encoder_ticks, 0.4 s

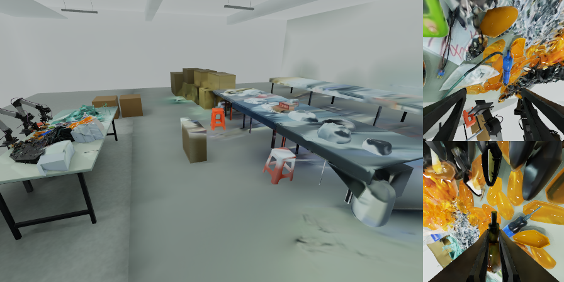R joints 17 71 42 -28 7 101, 300 -158 117, 55 4 -84, -83 -7 -55, 16. L joints 2 83 53 -46 33 -53, 285 147 124, 22 -54 -81, 71 -48 52, 88. Camera 1726 -3287 1052, 27 88 -39, 95 -30 0
2243,2860,2523,1730,2129,3194,16,2068,2988,2656,1519,2428,1446,88

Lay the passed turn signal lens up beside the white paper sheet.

2456,3040,2564,2084,2389,3285,0,1958,2929,2543,1999,2351,982,88
